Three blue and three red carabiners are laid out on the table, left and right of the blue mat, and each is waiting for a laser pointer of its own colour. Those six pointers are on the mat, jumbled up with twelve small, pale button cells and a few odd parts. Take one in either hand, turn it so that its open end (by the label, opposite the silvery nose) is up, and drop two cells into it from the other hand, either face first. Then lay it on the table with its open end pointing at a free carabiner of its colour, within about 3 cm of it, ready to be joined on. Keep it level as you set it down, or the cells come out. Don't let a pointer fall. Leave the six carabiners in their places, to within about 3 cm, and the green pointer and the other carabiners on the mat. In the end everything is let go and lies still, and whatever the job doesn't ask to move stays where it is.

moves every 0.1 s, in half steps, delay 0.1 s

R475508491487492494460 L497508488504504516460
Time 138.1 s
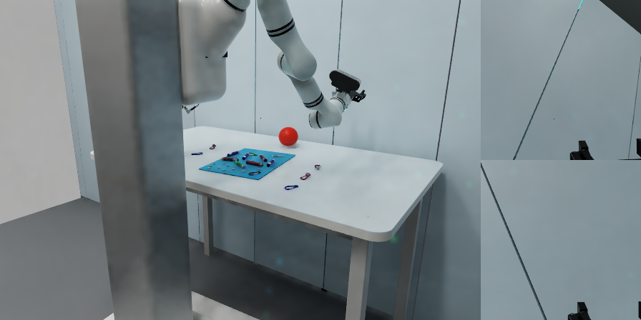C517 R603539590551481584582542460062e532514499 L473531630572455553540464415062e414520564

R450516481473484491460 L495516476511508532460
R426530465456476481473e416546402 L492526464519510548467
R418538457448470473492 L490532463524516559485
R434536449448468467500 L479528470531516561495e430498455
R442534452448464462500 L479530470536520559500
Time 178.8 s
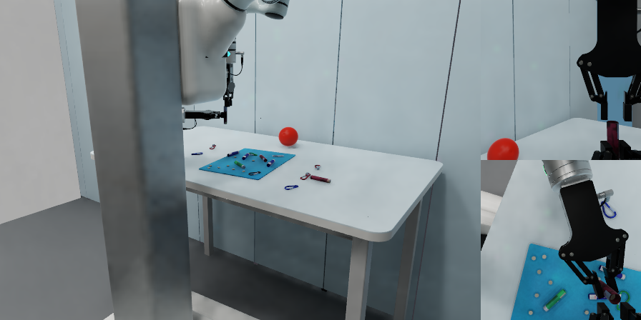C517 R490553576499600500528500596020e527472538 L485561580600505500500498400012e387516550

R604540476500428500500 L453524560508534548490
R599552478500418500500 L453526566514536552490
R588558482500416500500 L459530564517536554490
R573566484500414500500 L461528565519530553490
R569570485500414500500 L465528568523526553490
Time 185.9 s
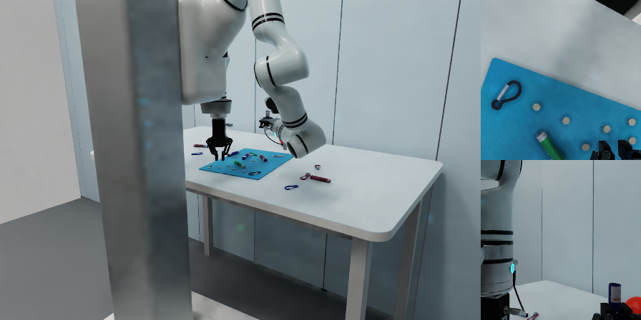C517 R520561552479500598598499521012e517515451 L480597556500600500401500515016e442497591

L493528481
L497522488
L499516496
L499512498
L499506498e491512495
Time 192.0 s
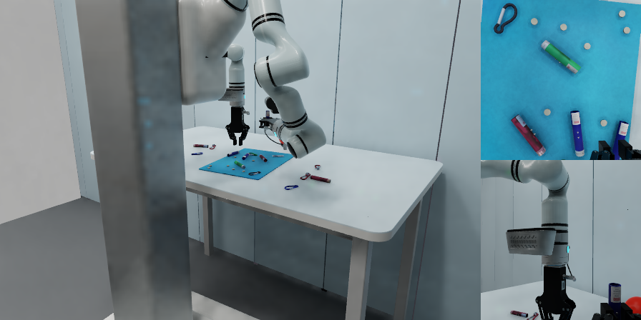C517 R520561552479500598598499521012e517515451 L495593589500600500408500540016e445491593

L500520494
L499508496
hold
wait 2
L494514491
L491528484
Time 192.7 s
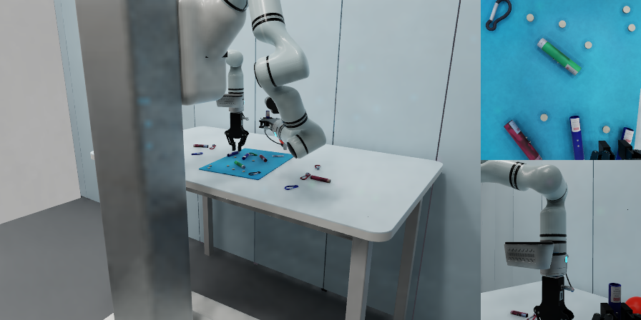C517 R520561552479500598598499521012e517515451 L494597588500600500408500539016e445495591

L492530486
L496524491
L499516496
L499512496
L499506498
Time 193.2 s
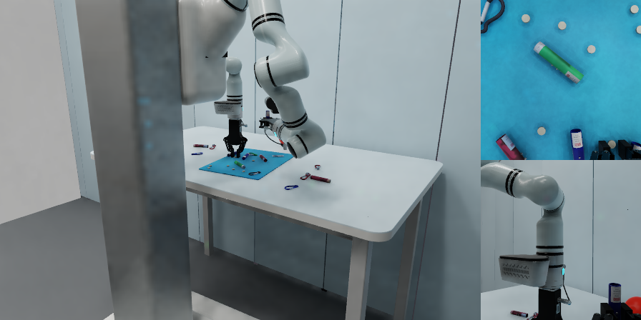C517 R520561552479500598598499521012e517515451 L493603586500600500408500539016e444497589

hold
hold
hold
L499502498500502500485
L499502498500502500485
L501500497500500500493
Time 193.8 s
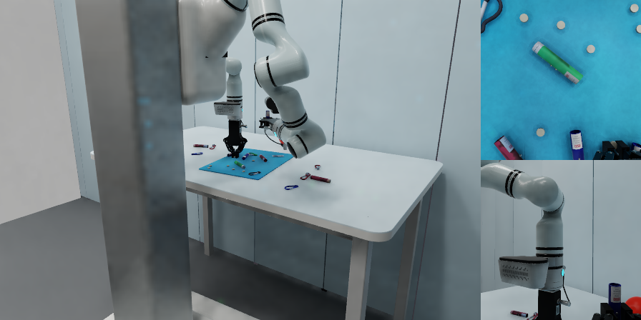C517 R520561552479500598598499521012e517515451 L493603586500600500408500540008e445498588

L500500500500500500493
L500500500500500500493
L504472499
L507442497
L525410492500496500493
L536392488502490499493
L554386474501488497493
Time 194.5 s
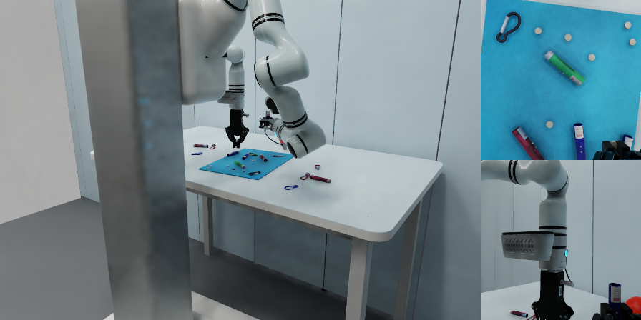C517 R520561552479500598598499521012e517515451 L496590584499600500407499536008e446492591

L557392471500484500493
L565396459500484500493
L567400452502482499493
L567408437502484499493
L566416428500488500493
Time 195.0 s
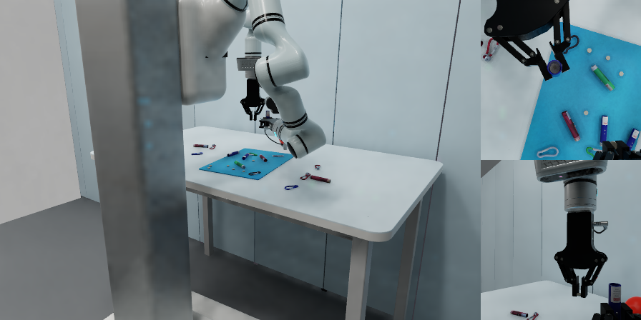C517 R520561552479500598598499521012e517515451 L511564574500600500402500519008e459479588

L552438419
L537456414
L516480433
L505494453
L497500477
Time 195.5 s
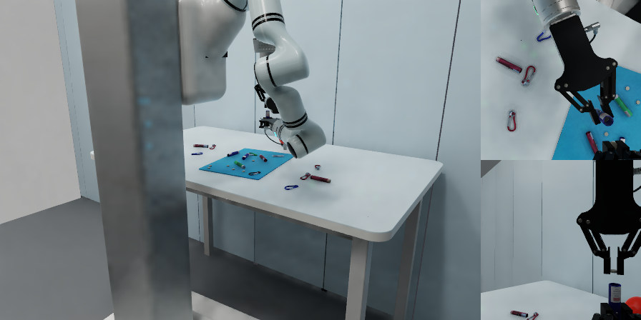C517 R520561552479500598598499521012e517515451 L521552557500600500401500516008e471470576

L499498492
hold
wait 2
L500504485
L499510470
L499508477
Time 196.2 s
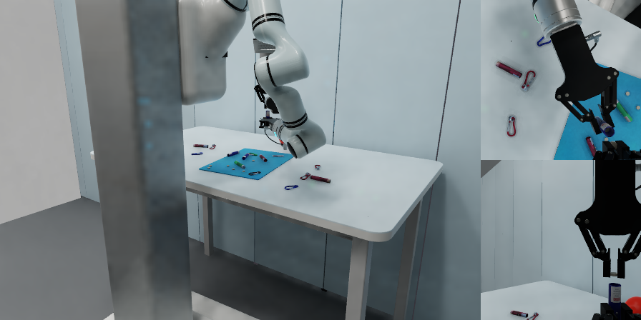C517 R520561552479500598598499521012e517515451 L520552553500600500401500515008e472470574

L500504494
hold
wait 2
L500500500500498500514
L500500500500498500510
L500500500500500500507
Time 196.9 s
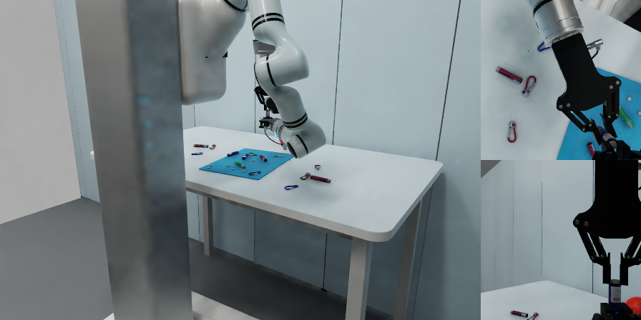C517 R520561552479500598598499521012e517515451 L520553551500600500401500515010e472471573

hold
hold
hold
hold
L500498500
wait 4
R511502485491488499490 L498498529500500500505
R521506472483476496490 L496500560500500500505
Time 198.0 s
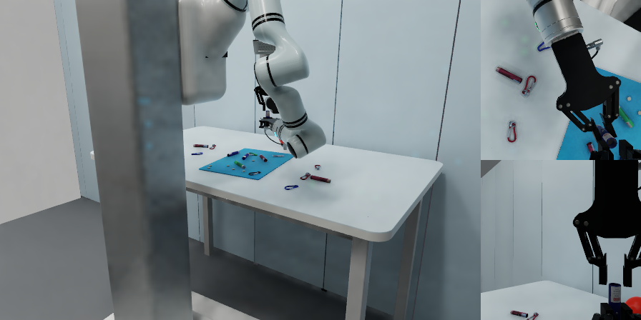C517 R520561551478501597597501522012e519514450 L520553552500600500401500516019e471471574

R534512456473464487490 L479518592500510500500
R532516446467452483490 L463534607502522499500
R535518443467450477490 L449552611500528500500
R532520444467450472490 L445560604500534500500
R528520446468450470490 L440570597501534502500
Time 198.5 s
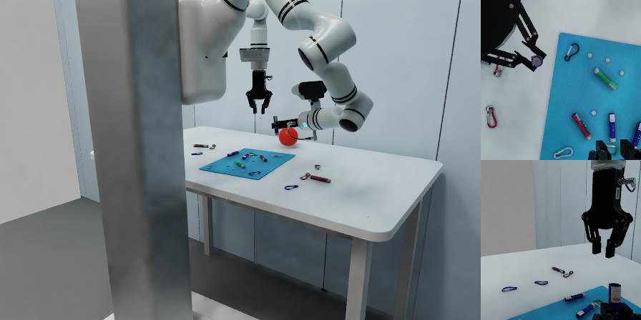C517 R526564540447528580584502555012e542503448 L513560575500600500407500536022e461476587

R531520447468452468490 L440576588500536500500
R532524444467456461490 L443588579500532500500
R533526442469460454490 L445594572500528500500
R531530438467472451490 L457592549498516501500
R533532437468484448490 L468590532498504501500
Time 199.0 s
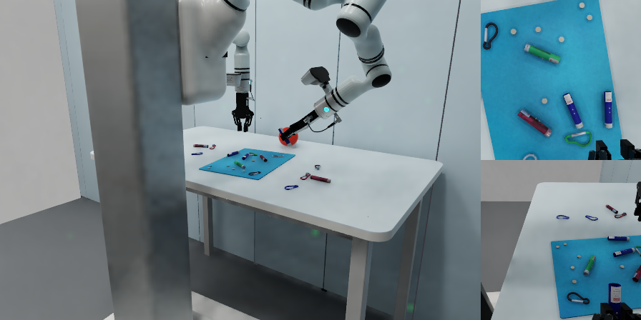C517 R532572525438566542558502582012e559485453 L499582596500600501423500564022e448485595

R534536435468498446490 L483568511
R535538437468508446490 L490548502
R530534445473512455490e516454513 L501524497
R523518478488508470490e505490507 L499508498
R516528470483514468490
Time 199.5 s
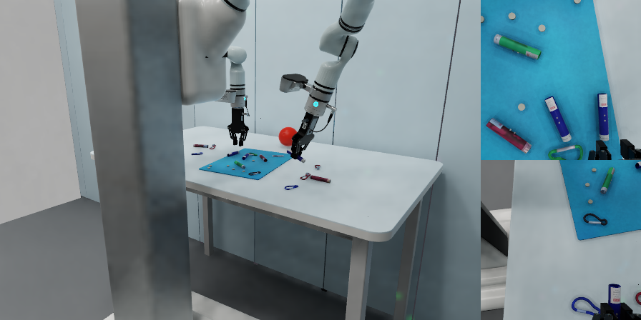C517 R538582509473594519564503576012e565469453 L496594599500600500423500564022e447491592

R518554452469528465490
R513570447464532463490
R501568465479518480490
R491564482494504496490
R500550485e474538489
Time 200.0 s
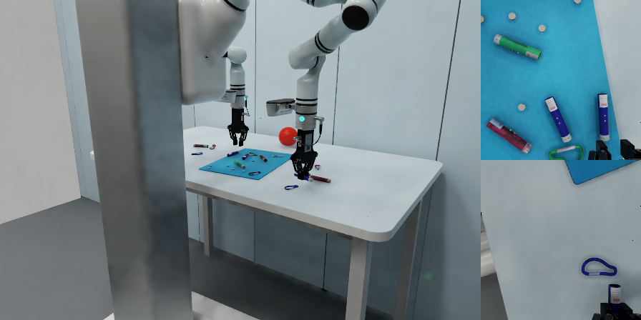C517 R543596498499600500579500561012e561485456 L496594599500600500424500564022e447491592

R497536493e478530489
R494526496
R497520499
R497510499
hold
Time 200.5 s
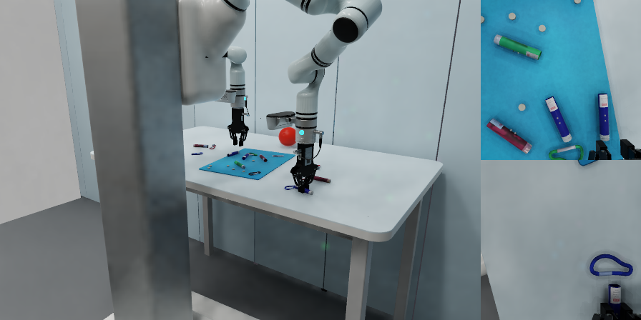C517 R543604496500600500580500560012e557491455 L496594599500600500424500565022e447491592

hold
hold
R498500501500498500514 L488512486
R498500501500500500511 L474524472500498500500
R500480500500500500508 L470530473
R500462500 L479530485501498502500
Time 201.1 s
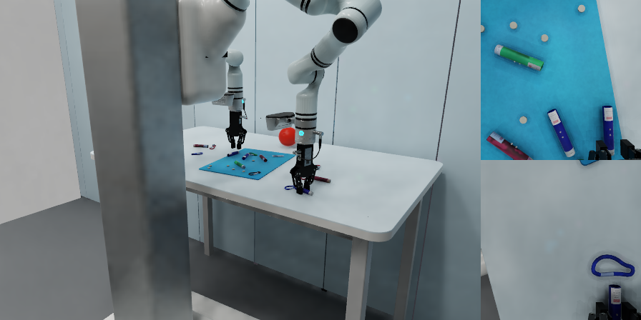C517 R543604496500600500580500560021e557491455 L494597596500600500423500564022e444493592

R504462499 L489524489
R506470500 L494520491
R506482500 L496516500
R504494500 L496512500
L498506501
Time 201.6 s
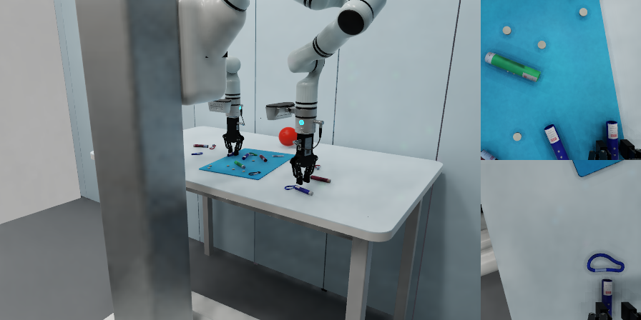C517 R542596496499600500580501561022e559487454 L491602593500600500423500564022e443496591

hold
hold
hold
hold
R485482517500496500494 L500500500500500500478
R469464536500492500494 L500500500500500500478
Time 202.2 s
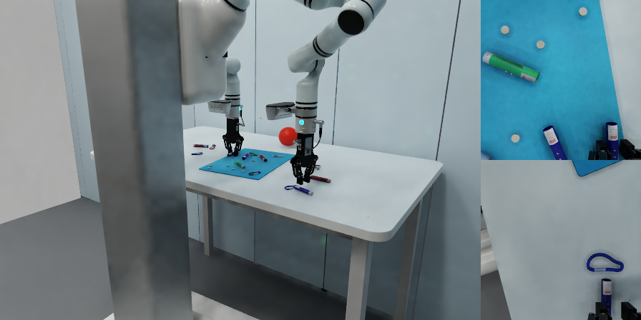C517 R542596496500600499579501561021e559487456 L491603594500600500423500564017e442496591

R439466574503474501495 L500472500500498496489
R419474593503460501500 L499444498500496489489
R404484609503452503500e480566622 L495436504492490469489
R403492612503448501500e465562633 L493436505483482451490
R397502608503450501500 L480448508468472452490
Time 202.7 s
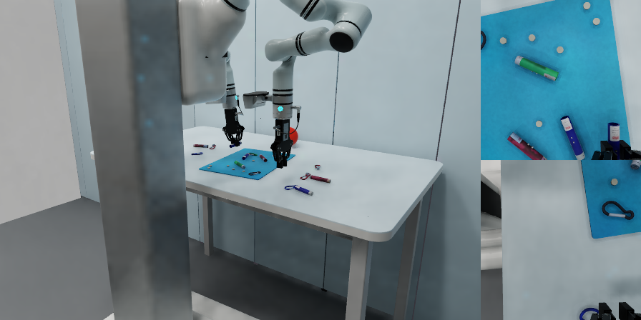C517 R527590515501600499559500581015e558496475 L493591591518598495422517560012e429495597

R397506608501450504500 L480456499456468459490
R410518594501464504500 L483462494445460470490
R421526583503476501500 L487466488438458475490
R447530551500486500500 L490466485434452481490e457538457
R466530529 L491468478431450484490
